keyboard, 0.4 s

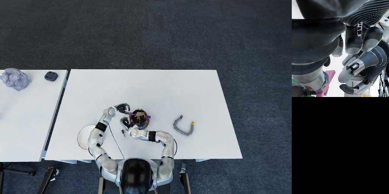R -101 979 356, 24 68 70, -97 18 15, 17, tips -41 78 127, -38 109 127, -32 75 77, -47 78 73, -57 81 60. L -102 968 403, 79 53 -31, 21 23 95, 12, tips 15 83 128, 12 108 127, 14 81 76, 29 84 75, 42 84 66. Camera 1121, 2 88 48, 100 -2 0

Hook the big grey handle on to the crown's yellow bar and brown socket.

R> z4 L> a1 z5
